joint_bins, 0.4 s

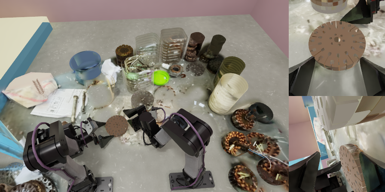R joints 40 107 29 57 8 91, 327 59 56, 80 48 -36, -29 -22 -93, 74. L joints 24 98 12 42 79 43, 260 169 35, 53 -84 -13, -84 -54 0, 86. Camera -85 -5 837, 57 -3 -82, -6 -100 0

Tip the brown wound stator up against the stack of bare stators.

129 128 128 128 124 130 220 125 130 128 135 129 125 255
